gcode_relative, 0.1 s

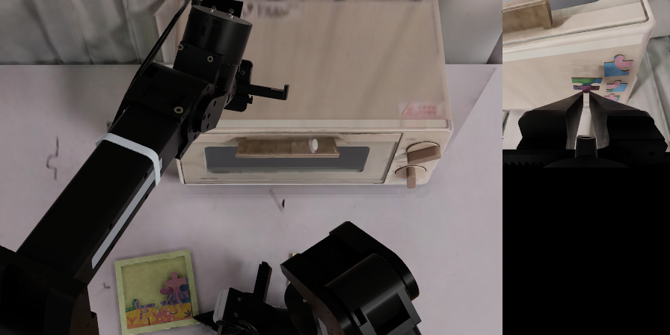R 271 61 12, 23 91 -34, -97 24 0, 0. L 523 20 237, 60 -14 -78, 22 97 0, 7. Camera 7 3 1112, 41 -1 -91, -3 -100 0

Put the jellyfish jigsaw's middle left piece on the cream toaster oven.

T2 G91 G1 X15.5 Y-3.9 Z0.4 A-0.1 B-0.5 C2.8 S0.0
